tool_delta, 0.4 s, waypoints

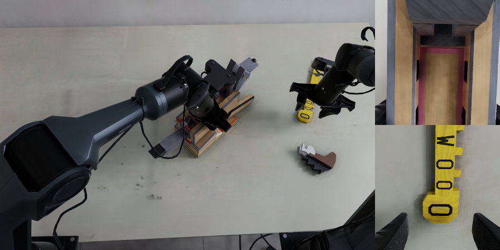R 367 669 381, -1 100 0, 93 1 -37, 61. L 66 607 332, 26 93 25, 69 0 -72, 63. Camera 717, 2 90 44, 100 -2 0

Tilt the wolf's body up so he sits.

R499499500500500499501 L496499479501530499459
